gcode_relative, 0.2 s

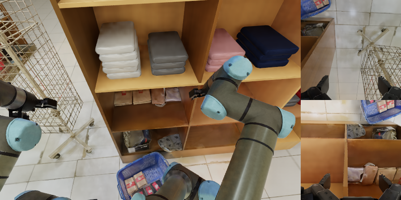R 386 -343 381, 44 3 -90, -1 100 3, 88. L 374 375 414, 47 3 -88, -3 100 1, 88. Camera -110 -64 951, 66 -4 -75, -9 -100 -3

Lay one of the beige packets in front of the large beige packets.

T1 G91 G1 X11.1 Y40.7 Z-45.3 A1.4 B3.1 C1.8 S87.6
